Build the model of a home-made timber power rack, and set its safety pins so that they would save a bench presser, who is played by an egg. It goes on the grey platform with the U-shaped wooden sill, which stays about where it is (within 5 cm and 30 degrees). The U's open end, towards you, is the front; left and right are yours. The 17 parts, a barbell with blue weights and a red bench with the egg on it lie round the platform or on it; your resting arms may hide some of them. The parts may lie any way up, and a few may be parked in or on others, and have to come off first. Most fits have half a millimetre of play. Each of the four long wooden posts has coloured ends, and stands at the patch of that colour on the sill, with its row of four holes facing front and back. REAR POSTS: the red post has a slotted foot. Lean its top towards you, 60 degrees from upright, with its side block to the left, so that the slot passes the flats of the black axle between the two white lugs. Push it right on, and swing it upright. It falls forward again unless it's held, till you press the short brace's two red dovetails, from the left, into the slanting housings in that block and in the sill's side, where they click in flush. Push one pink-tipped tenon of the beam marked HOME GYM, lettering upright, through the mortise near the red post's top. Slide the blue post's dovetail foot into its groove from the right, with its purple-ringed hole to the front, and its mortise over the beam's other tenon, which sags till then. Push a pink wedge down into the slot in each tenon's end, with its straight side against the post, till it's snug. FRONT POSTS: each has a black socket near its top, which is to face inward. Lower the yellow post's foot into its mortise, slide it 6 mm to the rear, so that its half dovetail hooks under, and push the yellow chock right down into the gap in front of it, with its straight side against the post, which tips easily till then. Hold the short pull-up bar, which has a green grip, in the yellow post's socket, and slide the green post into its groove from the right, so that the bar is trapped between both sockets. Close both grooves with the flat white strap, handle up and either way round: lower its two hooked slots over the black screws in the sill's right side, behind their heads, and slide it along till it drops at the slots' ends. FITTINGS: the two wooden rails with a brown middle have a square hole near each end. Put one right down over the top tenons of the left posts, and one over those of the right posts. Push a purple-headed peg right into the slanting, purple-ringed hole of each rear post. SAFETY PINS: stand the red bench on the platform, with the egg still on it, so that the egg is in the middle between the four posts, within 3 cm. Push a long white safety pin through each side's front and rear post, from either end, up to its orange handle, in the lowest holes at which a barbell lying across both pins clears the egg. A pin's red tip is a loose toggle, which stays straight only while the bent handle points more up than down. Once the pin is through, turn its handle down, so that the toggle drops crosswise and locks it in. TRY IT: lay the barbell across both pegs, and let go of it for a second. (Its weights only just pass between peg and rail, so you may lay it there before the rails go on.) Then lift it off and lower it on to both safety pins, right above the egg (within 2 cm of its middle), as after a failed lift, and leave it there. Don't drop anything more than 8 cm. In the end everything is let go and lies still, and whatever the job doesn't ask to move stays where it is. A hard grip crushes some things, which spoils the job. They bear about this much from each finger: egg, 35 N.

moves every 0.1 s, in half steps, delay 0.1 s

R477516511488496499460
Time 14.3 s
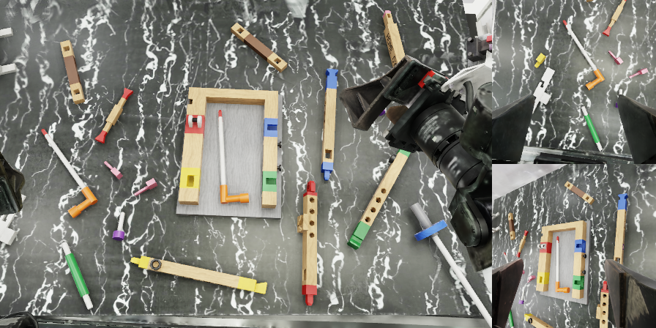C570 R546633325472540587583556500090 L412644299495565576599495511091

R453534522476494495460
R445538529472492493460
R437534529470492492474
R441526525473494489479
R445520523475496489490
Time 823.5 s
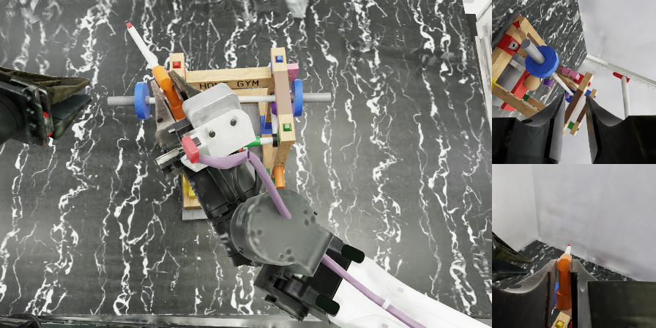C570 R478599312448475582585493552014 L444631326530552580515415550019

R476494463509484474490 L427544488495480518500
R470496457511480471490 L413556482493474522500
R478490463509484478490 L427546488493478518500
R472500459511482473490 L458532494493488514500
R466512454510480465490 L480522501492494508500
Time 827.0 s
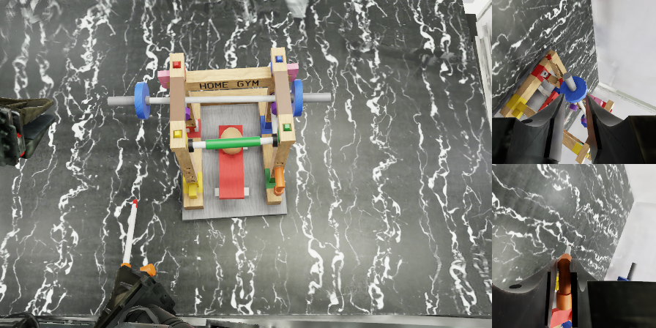C570 R457663265429561535461424553014 L431639324514557581517418555019

R548548490528492461490
R548544492528492463490
R544540496524494467490
R542534500524496467490
R542528500524496469490
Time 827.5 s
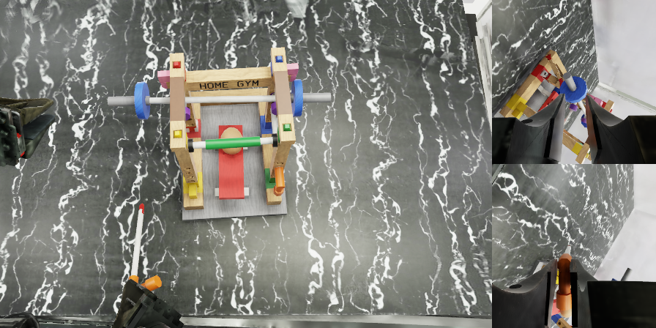C570 R460666262434566535448426542014 L431639324514557581517418555019

R542524498526494467490
R540516496526494469490
R536512500525496473490
R530506506521500479490
R525502511517502485490
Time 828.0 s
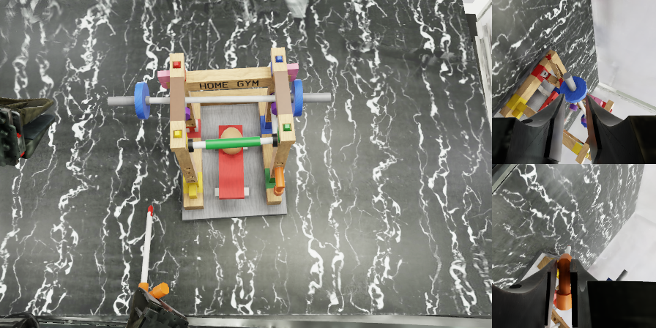C570 R463668259441571537437430533014 L431639324514557581517418555019

R521500513513504489490
R517498511514504491490
R515498511512504493490
R512498509512502493490
R508498508508502496490
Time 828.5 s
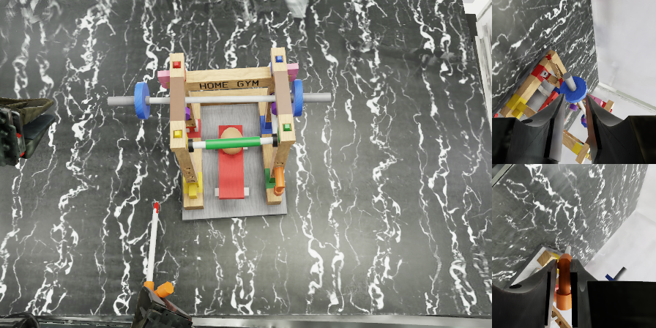C570 R465668260443572540435431531014 L431639324514557581517418555019

R506500504
R504500502
hold
hold
R504504500506500502490
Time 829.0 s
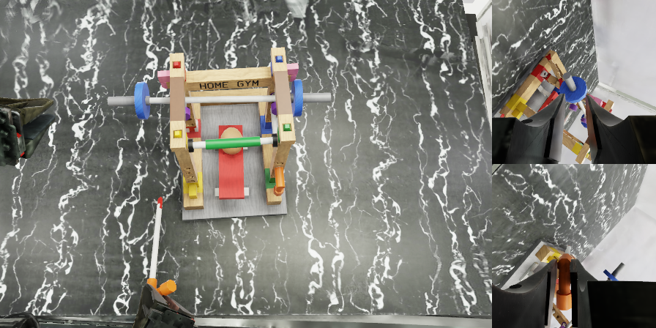C570 R466668261445571543434431530014 L431639324514557581517418555019

R508506500512498501490
R516510501518498503490
R520514501522498503490
R524508503524500507490
R520496503525500511490
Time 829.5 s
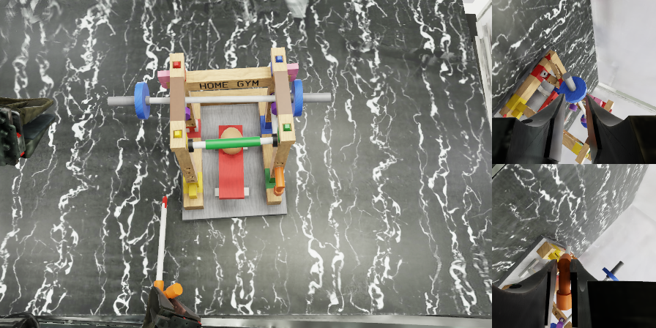C570 R469672260447569548430432522014 L431639324514557581517418555019

R520488503525502513490
R522484503525502515490
R526482501527504515490
R532484500527504515490
R534484502527504515490
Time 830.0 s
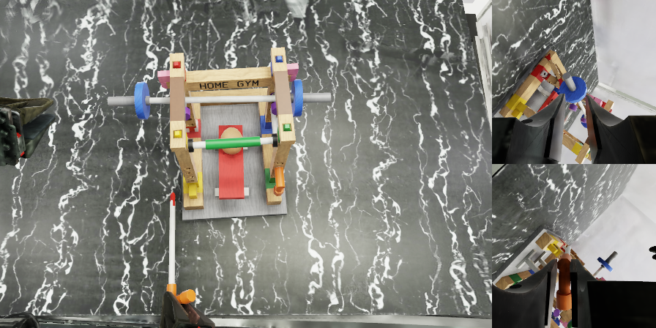C570 R474674259445560558431428508014 L431639324514557581517418555019

R534482506525504515490
R531480510523506515490
R524478509519506515490
R517478513513506513490
R513482517509504512490
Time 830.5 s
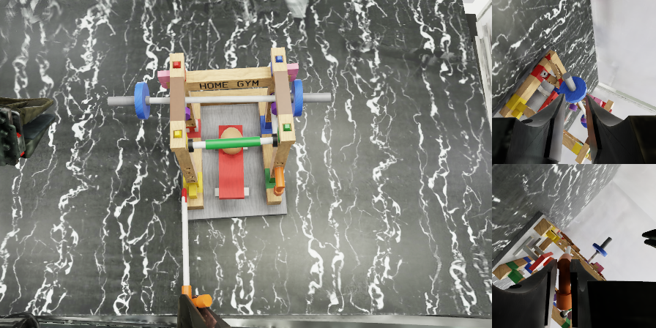C570 R479674259444552565432427501014 L431639324514557581517418555019

R513482523507504512490
R513486525506504510490
R513488523505504510490
R509488518502504508490
R509488514500504508490
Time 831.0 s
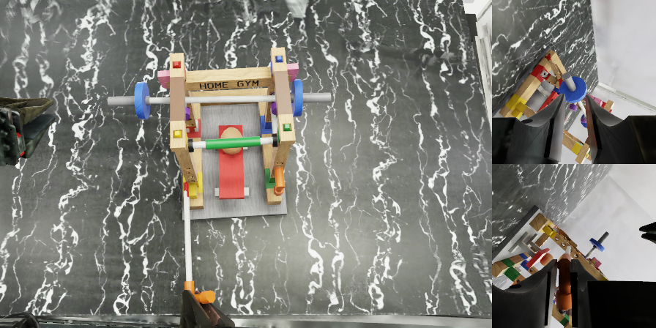C570 R479673261443549566433426498014 L431639324514557581517418555019

R509490512500504508490
R508490510500504508490
R508490510500504508490
R506492510500504506490
R504494506
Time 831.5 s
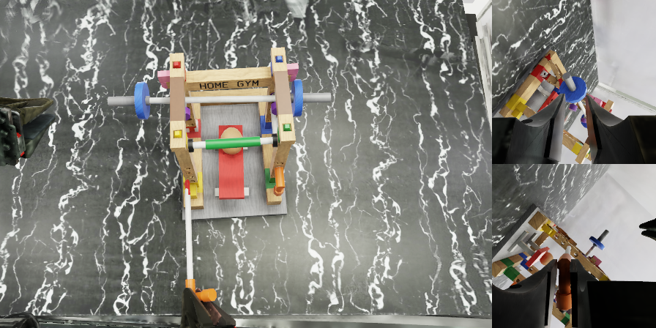C570 R480672262443548567435424499014 L431639324514557581517418555019

R502498504
hold
hold
hold
hold
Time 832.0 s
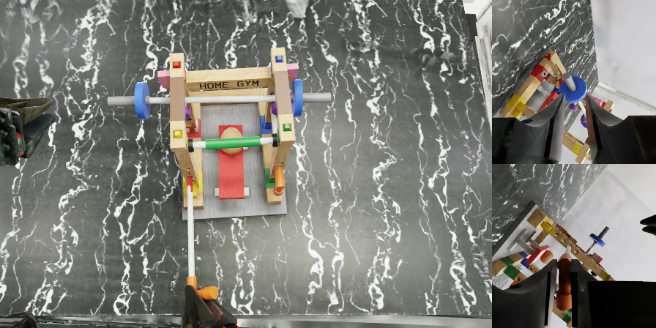C570 R480672262443547567436423499014 L431639324514557581517418555019

hold
R500500504500498498490
R501500510
R501502512
R497502510
R494504506498494496490
R492504506498494498490
R492504508
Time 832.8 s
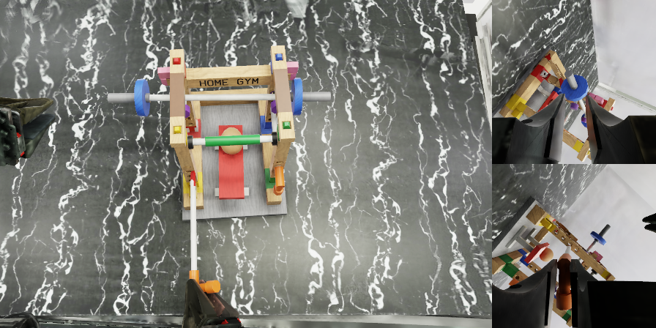C570 R481671265444547568435424499014 L431639324514557581517418555019

R495502510
R495500510
R496500508
R494500498
R494502496
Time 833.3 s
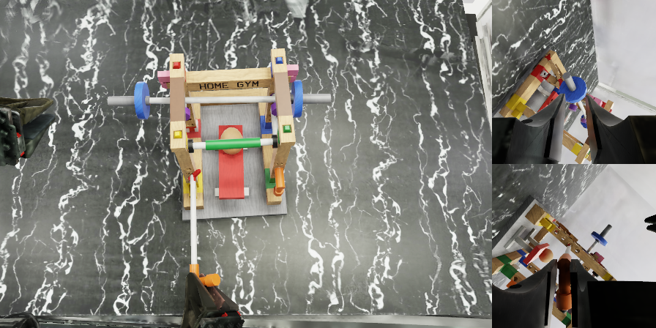C570 R481671267444547568435424499014 L431639324514557581517418555019

R494502496
R494502496
R496504496
R496504496
R496504496
